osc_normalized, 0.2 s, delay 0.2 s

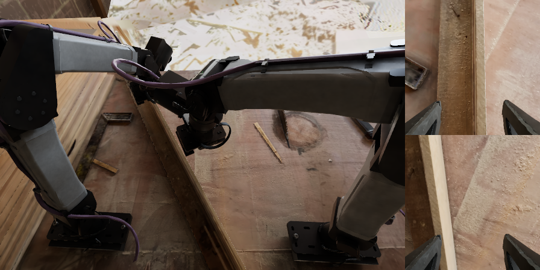R 200 30 135, 21 9 -97, 46 -89 1, 53. L 417 222 110, 47 30 -83, 51 -86 -2, 52. Camera -82 -1 571, 59 4 -81, 5 -100 -2

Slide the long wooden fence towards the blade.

[-0.023, 0.037, -0.025, 0.001, 0.002, 0.015, -0.18, 0.000, 0.000, 0.000, 0.000, 0.000, 0.000, -0.15]
